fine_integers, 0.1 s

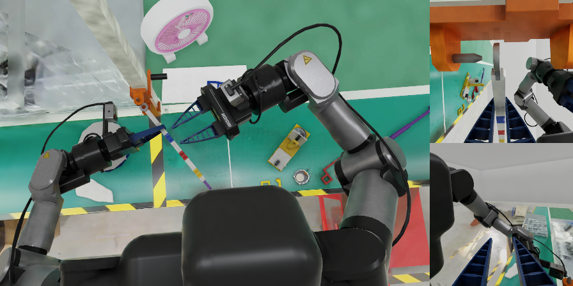R 279 60 420, -43 90 5, 90 43 0, 31. L 336 129 215, 34 -94 -1, 0 -1 100, 14. Camera 129 3 1147, 17 -1 -99, -8 -100 0
27912,5990,42015,-8436,-13454,-8941,3133,33609,12889,21486,15649,2732,2705,1396

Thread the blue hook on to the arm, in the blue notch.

27898,5992,42021,-8432,-13464,-8945,3192,33593,12926,21052,15637,2745,2701,0
